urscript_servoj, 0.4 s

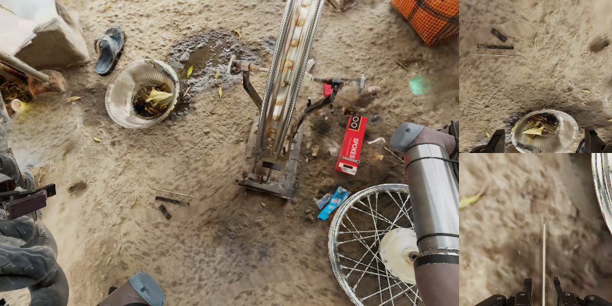R joints -106 -131 -75 -64 90 -68, 667 -631 39, 0 0 -100, -80 60 0, 25. L joints -44 -53 -110 -86 72 42, 366 367 421, 47 3 -88, -2 100 2, 87. Camera 364 -80 845, 28 11 -95, 15 -99 -8
servoj([-1.8497, -2.2938, -1.3105, -1.1129, 1.5640, -1.1928]) # right
rq_move(183) # right
servoj([-0.7655, -0.9244, -1.9122, -1.5075, 1.2521, 0.7380]) # left
rq_move(2) # left

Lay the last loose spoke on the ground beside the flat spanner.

servoj([-1.8454, -2.3052, -1.3273, -1.0847, 1.5640, -1.1796]) # right
rq_move(215) # right
